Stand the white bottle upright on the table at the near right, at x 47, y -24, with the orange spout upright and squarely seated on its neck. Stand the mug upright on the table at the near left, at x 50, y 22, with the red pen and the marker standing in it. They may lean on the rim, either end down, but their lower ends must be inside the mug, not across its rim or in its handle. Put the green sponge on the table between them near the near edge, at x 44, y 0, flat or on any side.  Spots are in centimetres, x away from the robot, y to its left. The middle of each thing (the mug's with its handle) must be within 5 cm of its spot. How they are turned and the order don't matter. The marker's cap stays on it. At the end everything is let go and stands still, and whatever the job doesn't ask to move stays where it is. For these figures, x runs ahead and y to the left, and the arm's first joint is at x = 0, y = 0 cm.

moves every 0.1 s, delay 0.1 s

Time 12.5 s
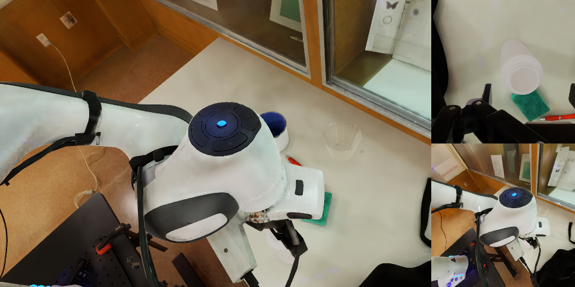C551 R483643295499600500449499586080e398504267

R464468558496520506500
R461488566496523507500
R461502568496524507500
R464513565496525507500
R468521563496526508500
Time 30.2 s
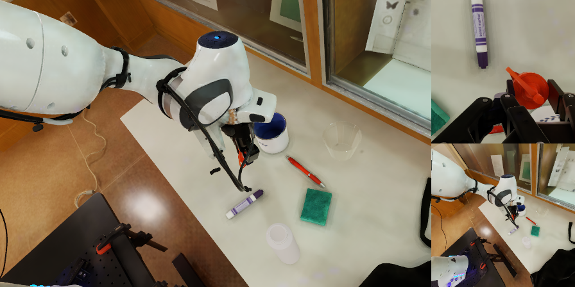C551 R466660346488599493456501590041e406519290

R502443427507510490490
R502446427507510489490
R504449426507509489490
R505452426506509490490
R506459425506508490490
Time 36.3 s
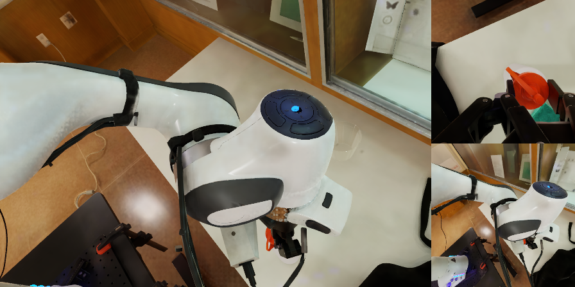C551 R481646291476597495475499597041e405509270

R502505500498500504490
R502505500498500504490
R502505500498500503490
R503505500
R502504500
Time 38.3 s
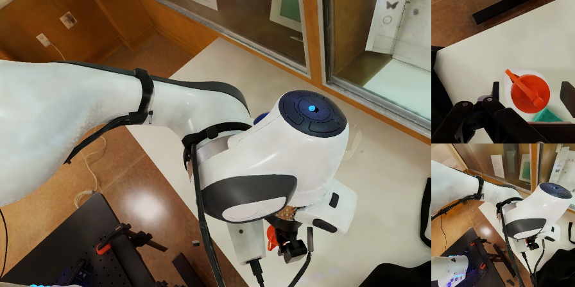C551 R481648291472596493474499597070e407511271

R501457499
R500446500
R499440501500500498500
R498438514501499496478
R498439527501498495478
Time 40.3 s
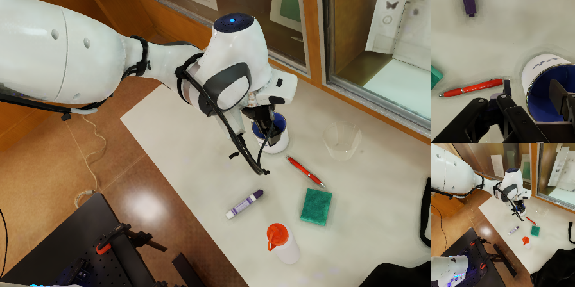C551 R482662360497600499462500592047e410527297

R514496506501501497500
R511492503501501497500
R509491502501501497500
R508492501
R507492500
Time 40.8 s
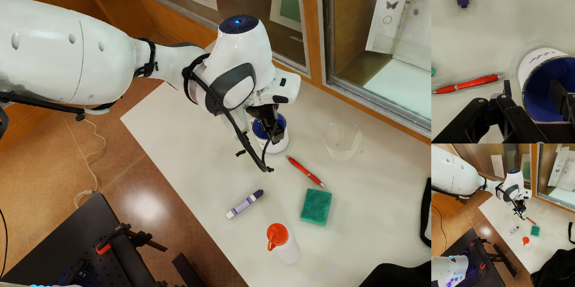C551 R484664362497600500462499593047e412530298

R506493500
R504495499
R502496499
R500497499
R498497499
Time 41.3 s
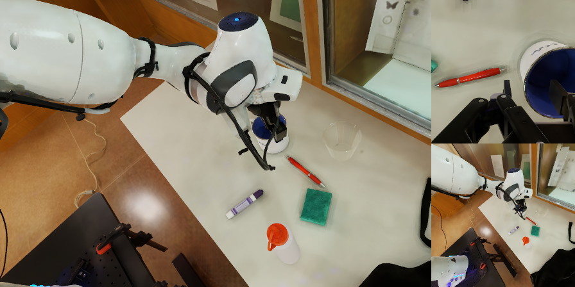C551 R486662362500600500463500593047e412530298

R497498500
R497499500
R496500500
R496500499
R496500499
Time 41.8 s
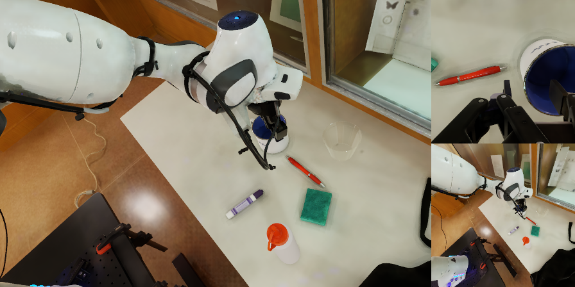C551 R487662362500600500463500593047e412530298

R498500498
hold
hold
hold
hold
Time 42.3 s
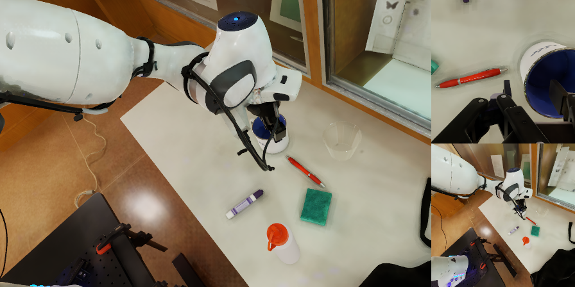C551 R486662362499600500463500593047e412530298

hold
R502507501
R504514501
R504520501
R505525502
R505525502
R506523503
R507518503
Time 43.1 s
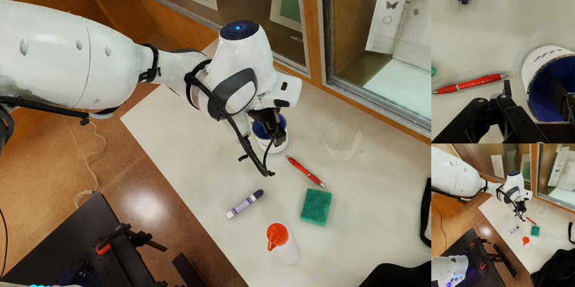C551 R485666361499600500463500593047e413532298

R508514504
R509510504500499499493
R509508504500499499493
R509507505500499499486
R509507505500500499491
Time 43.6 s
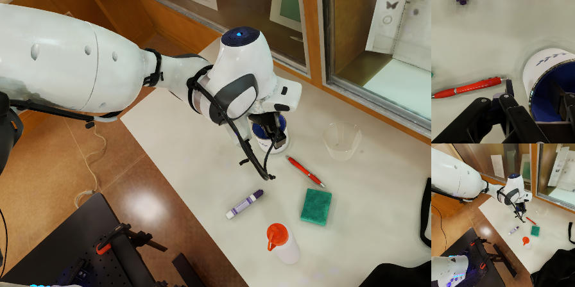C551 R485669361499600500463500593042e413533299

R509507505500500499487
R508507504500500500494
R506506502500500500487
R503504501500500500493
R501501500499499500474
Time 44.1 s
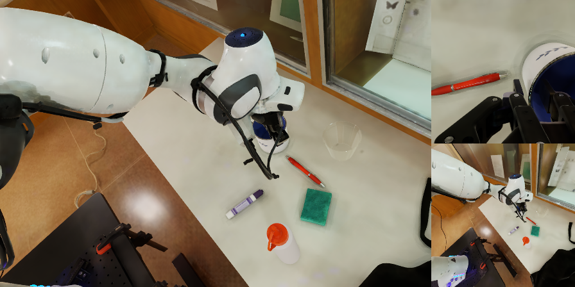C551 R487671362499600501463499593023e414535299

R500498499499499500480
R499497499499499500482
R498498498499499500492
R498498498499499500492
R498497498499499500492
R497488498
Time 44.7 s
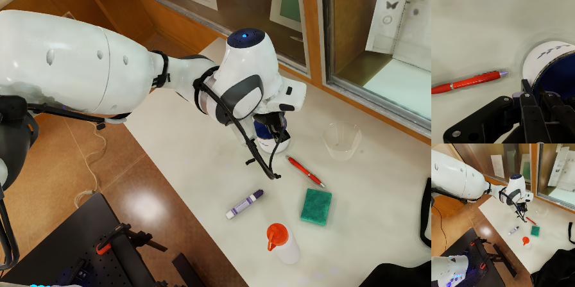C551 R488671362500600501463499593008e414536299

R497479498
R488471499500499501492
R479464500500498501492
R458466502500495501492
R439470503500494501492
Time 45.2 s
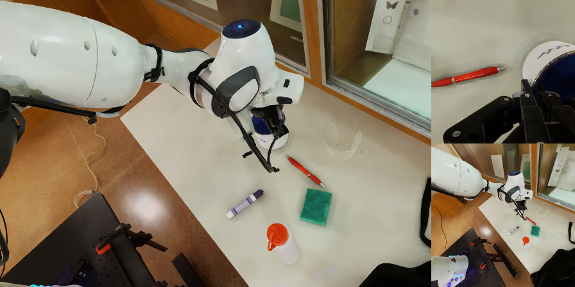C551 R487666364501600500461500592008e412533299

R424477504500492501492
R418481504500491501492
R418485503501492500492
R420487502502492499492
R422489502502493499492
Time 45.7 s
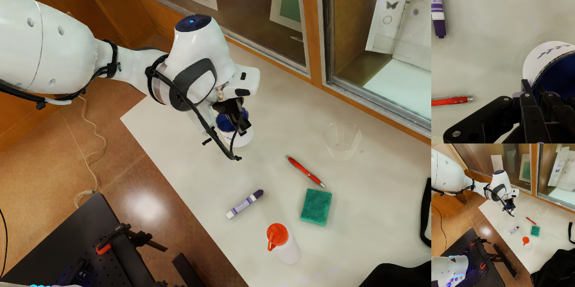C551 R462661368498600498450501587008e402521300

R423491502502494499492
R424493503502494499492
R425495504502495498492
R431500503503497498492
R436505503503498498492
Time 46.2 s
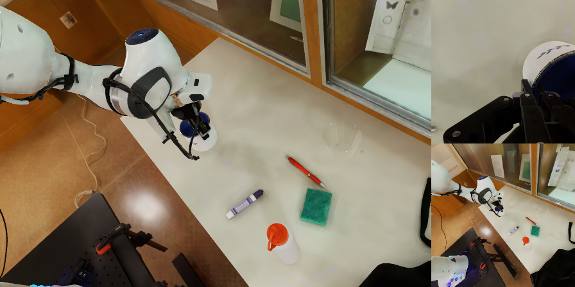C551 R434661371498600498440501580008e393515301

R456510501
R473513499
R489514499502503499492
R498515499502503499492
R502514501502503499492
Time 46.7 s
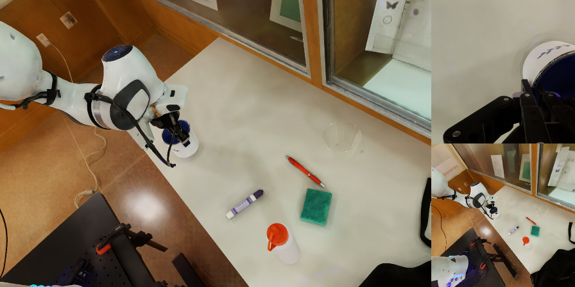C551 R420666371499600498438501578008e388514303

R502513503503503499492
R501509505503503499492
R501507506503502499492
R501504506502502499492
R501503506502502499492
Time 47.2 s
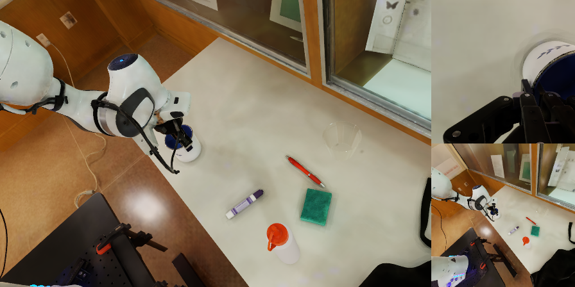C551 R420671370498600498438501578008e390516305

R501503506502503499492
R501503506502503499492
R501503506502503499492
R501503506502502499492
R501503506502502499492
R501502505
R501502503
R500502501
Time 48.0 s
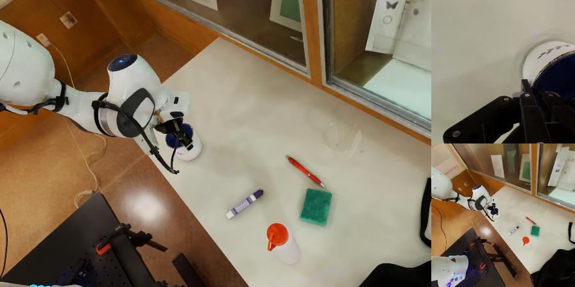C551 R420671372499600500439500579008e390517305

hold
hold
hold
hold
R500501500500500500530
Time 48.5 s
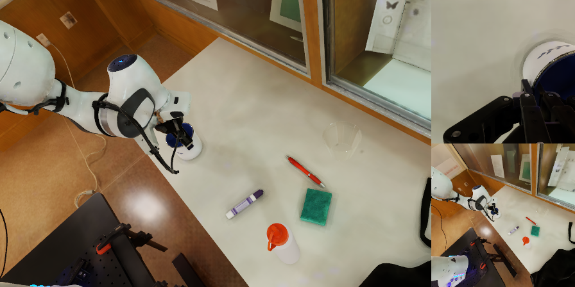C551 R420671372500600500439500580008e390517306

R500500500500500500530
R500499500500500500529
R500496500500500500520
R501486501500500500510
R501477501
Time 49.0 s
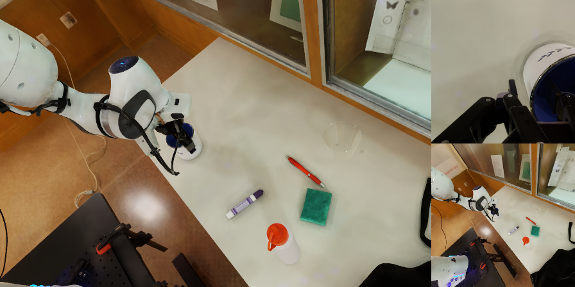C551 R420672372499600500440500580037e390517306

R501466500
R499457498
R501450488500501500500
R503446479500501500500
R513455455501502498516
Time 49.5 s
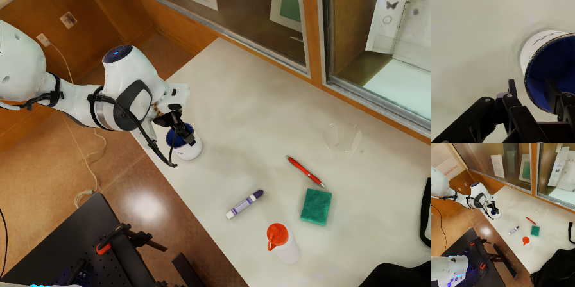C551 R423664374502600502440500580037e388514303

R522466434502503497516
R530483419503503496515
R536495413505503494505
R536506413505502493500
R535513416505501493500
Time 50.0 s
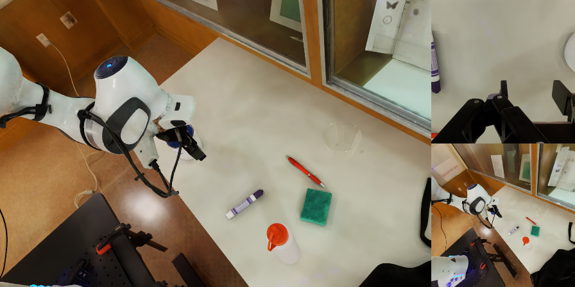C551 R435659354508600505446500584054e388507292

R532520422505501493500
R532526427505501494500
R527532441503500496500
R522535453502498497500
R514528472501497498500
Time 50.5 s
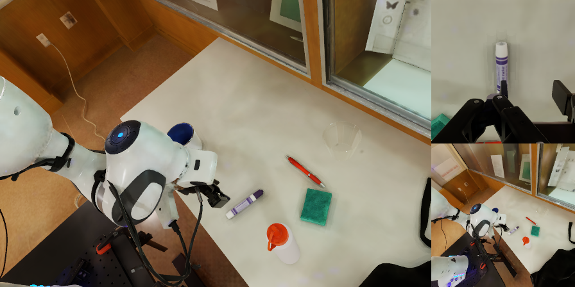C551 R448669326516598510450500587054e396510289

R509521486501497499500
R507510495500497499500
R507501499500497499500
R506496499
R505494499
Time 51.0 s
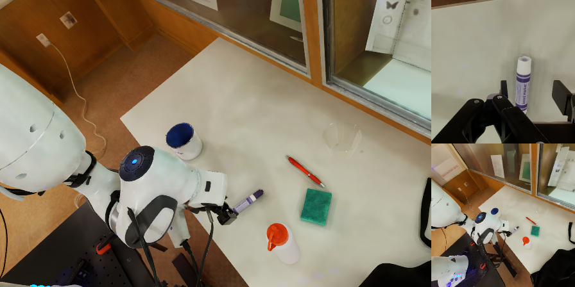C551 R450677321517598511450499587054e404517292

R504494498
R504494498
R503494497
R503494497
R502495498
